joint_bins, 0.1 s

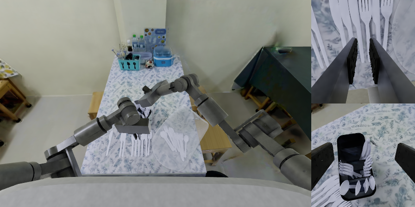R joints 155 -97 -132 -50 50 62 -19, 647 84 242, 42 58 -70, 81 -58 1, 77. L joints -116 -98 148 -85 -18 100 -57, 470 102 101, 5 -8 -100, -8 -99 8, 14. Torso joints 359. Base. Head 0 49. Camera 61 2 868, 66 0 -76, 0 -100 0

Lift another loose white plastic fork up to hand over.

128 128 129 128 128 128 128 215 128 119 128 152 132 121 122 38 128 128 128 128 128 128
